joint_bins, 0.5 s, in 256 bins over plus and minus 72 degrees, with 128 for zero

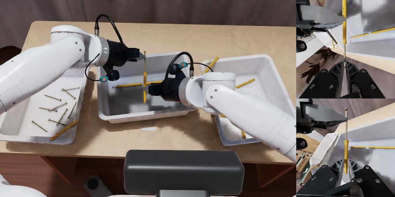R joints -53 -49 31 -104 101 31 -22, 446 40 131, 41 70 -58, 40 -71 -58, 7. L joints 21 -38 -8 -91 65 -34 -2, 529 54 190, 39 -71 -58, 40 70 -59, 3. Camera -10 32 835, 51 1 -86, 1 -100 0

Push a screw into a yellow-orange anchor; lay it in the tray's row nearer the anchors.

128 128 128 128 128 128 128 0 131 131 129 122 129 132 127 0
